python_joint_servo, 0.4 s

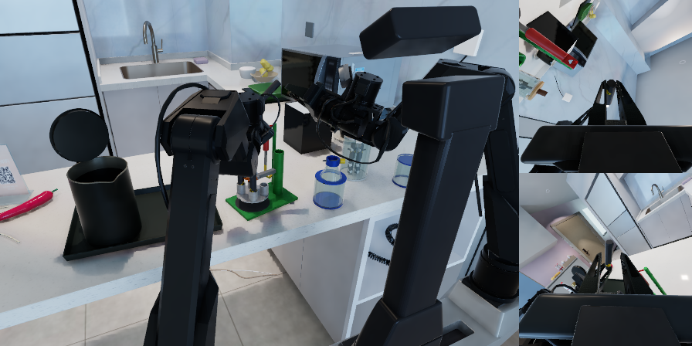R joints 36 110 -52 -73 -12 39, 428 -54 307, 89 42 20, 43 -60 -67, 31. L joints -36 117 -61 -62 11 -132, 465 34 260, 91 -42 5, 26 64 72, 17. Camera -278 333 533, 80 -34 -49, -39 -92 0
right.servo_j([0.627, 1.924, -0.906, -1.267, -0.202, 0.676])
right.gripper.move(0.031)
left.servo_j([-0.628, 2.044, -1.065, -1.077, 0.189, -2.308])
left.gripper.move(0.017)

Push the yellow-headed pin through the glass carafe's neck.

right.servo_j([0.634, 1.914, -0.893, -1.275, -0.208, 0.673])
right.gripper.move(0.032)
left.gripper.move(0.000)
